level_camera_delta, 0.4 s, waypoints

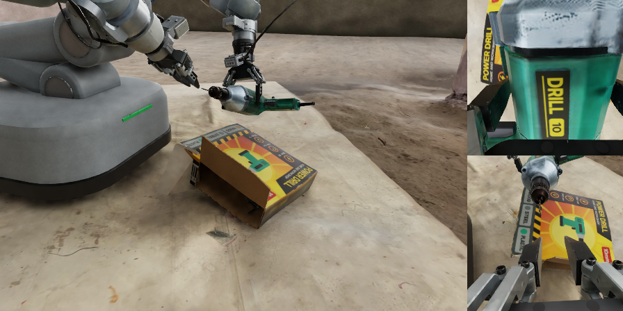R -95 180 808, 40 68 62, 83 1 -55, 26. L 30 293 1025, 0 91 -41, -87 20 46, 89. Camera 532, 0 41 91, 100 0 0

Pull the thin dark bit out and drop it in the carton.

R498488506499499499501 L510494492498500497461
